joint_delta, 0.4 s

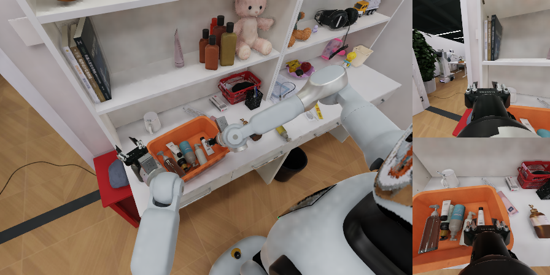R joints 17 61 -85 98 131 5 62, 573 -102 92, 59 -6 -80, -10 -100 0, 56. L joints 53 -49 -1 -112 -50 18 -52, 638 275 287, 97 19 -15, 19 -98 -2, 56. Camera 86 246 895, 51 -33 -79, -55 -84 0

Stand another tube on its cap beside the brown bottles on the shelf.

R489516501485503497497501 L554478459494518492439501
